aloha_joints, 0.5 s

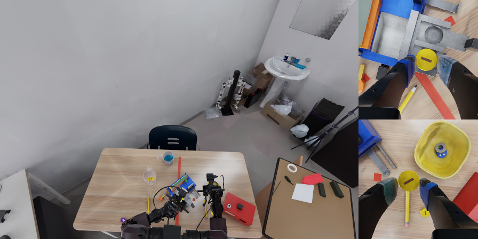R joints 12 15 1 96 18 4 -75, 324 -196 127, 38 5 -92, 11 -99 -1, 25. L joints -24 -20 63 99 -24 28 54, 259 -24 104, 48 -32 -82, -56 -83 -1, 25. Camera -66 -15 1238, 67 3 -74, 5 -100 1
[-0.417, -0.351, 1.104, 1.736, -0.415, 0.482, 0.941, 0.28, 0.214, 0.270, 0.013, 1.673, 0.315, 0.066, -1.306, 0.27]

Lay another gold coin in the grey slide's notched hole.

[-0.359, -0.314, 1.087, 1.670, -0.386, 0.457, 0.881, 0.00, 0.246, 0.278, -0.028, 1.653, 0.325, 0.107, -1.309, 0.00]
